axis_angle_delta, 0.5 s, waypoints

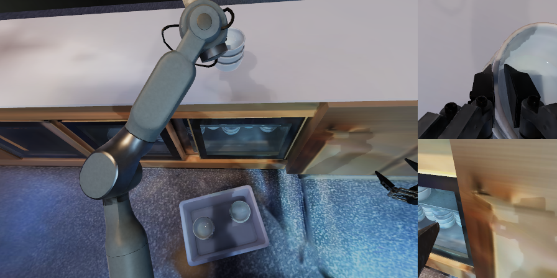R 419 -450 678, 89 38 -25, 39 -92 0, 101. L 756 79 863, 73 3 -69, 28 -92 26, 11. Camera 151 15 1329, 48 11 -87, 5 -99 -9

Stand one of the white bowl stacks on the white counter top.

left position: 2.2 2.5 -1.1; rotation: 0.07 0.00 1.00 5.1; gripper: 0.0
